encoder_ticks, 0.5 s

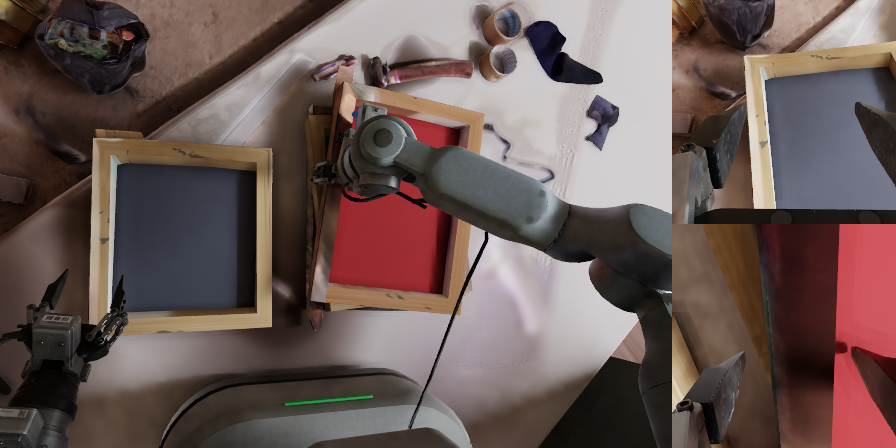R joints -6 72 -65 71 144 -19 67, 434 -38 98, -2 -2 -100, -15 -99 3, 70. L joints 130 -64 -56 -124 -32 10 11, 260 360 264, 78 -11 -62, -13 -99 2, 70. Camera 294 198 940, 7 -28 -96, 0 -96 28
1984,2869,1312,2859,3688,1827,2808,70,3532,1325,1407,637,1689,2166,2177,70

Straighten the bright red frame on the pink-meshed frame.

1983,2869,1312,2859,3687,1826,2808,0,3532,1325,1407,637,1689,2166,2177,70
